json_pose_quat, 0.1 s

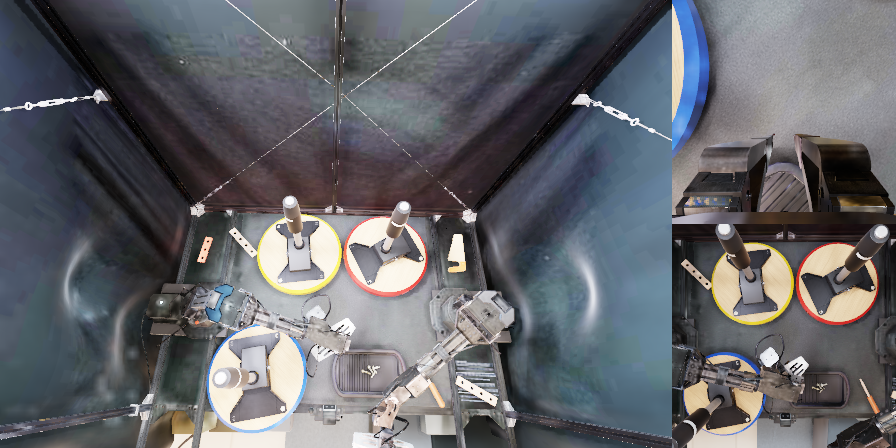R -455 -116 246, -90 16 -41, -18 -98 -1, 19. L -101 6 99, 16 12 -98, 67 -75 2, 15. Camera -217 9 1240, 43 -1 -90, 2 -100 2
{"right": {"position": [-0.455, -0.116, 0.246], "rotation": [0.051, -0.836, 0.072, 0.542], "gripper": 0.019}, "left": {"position": [-0.101, 0.006, 0.099], "rotation": [0.028, -0.929, -0.355, -0.098], "gripper": 0.015}}

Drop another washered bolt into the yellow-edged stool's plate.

{"right": {"position": [-0.458, -0.121, 0.245], "rotation": [0.049, -0.837, 0.070, 0.540]}, "left": {"position": [-0.117, -0.027, 0.100], "rotation": [0.004, -0.934, -0.354, -0.044], "gripper": 0.014}}
